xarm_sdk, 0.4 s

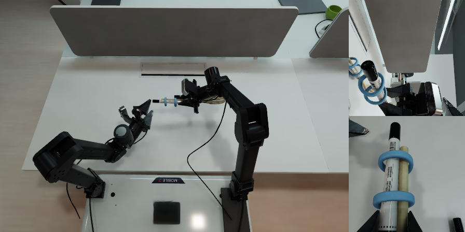R 379 -58 138, -1 84 -53, 100 0 -2, 25. L 316 78 180, 89 -45 0, 0 0 100, 87. Camera -154 -35 966, 48 1 -88, 1 -100 0
right.set_servo_cartesian([378.6, -57.5, 138.1, -178.4, -57.6, 88.8])
right.set_gripper_position(238)
left.set_servo_cartesian([315.7, 77.6, 179.5, 90.2, 0.0, 63.0])
left.set_gripper_position(845)

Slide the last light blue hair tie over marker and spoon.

right.set_servo_cartesian([378.5, -57.3, 138.2, -178.3, -57.7, 88.8])
right.set_gripper_position(0)
left.set_servo_cartesian([315.6, 77.2, 177.0, 90.7, -0.5, 62.5])
left.set_gripper_position(850)
